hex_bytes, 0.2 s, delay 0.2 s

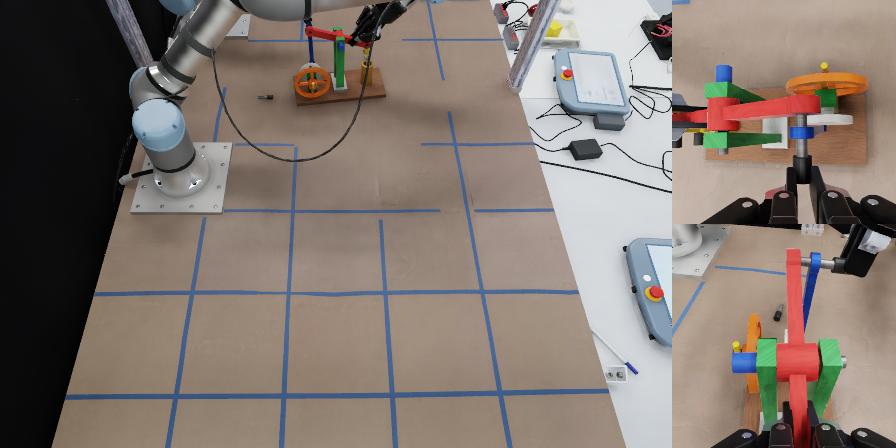R 47 841 1138, -72 68 -10, -14 0 99, 13. L -85 791 1173, 29 93 -24, -95 26 -15, 13. Camera 1018, 0 86 51, 100 0 0

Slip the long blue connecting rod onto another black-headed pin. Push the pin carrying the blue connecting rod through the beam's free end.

800800800800800800FFF8157F87EB7FF79B81CFFF
